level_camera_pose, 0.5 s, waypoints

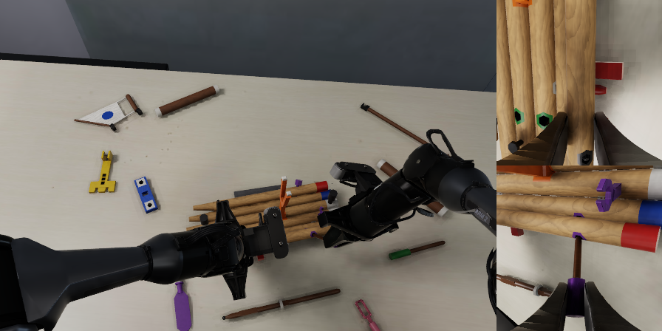R 152 648 272, -48 87 -7, 86 49 15, 12. L -18 685 271, 10 92 37, 20 35 -92, 19. Camera 734, 0 83 55, 100 0 0
R538662318452587493586549515012 L495671318510592537520535408019

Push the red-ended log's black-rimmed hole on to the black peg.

R537663319452587493586549514000 L495671318508592537520535408000
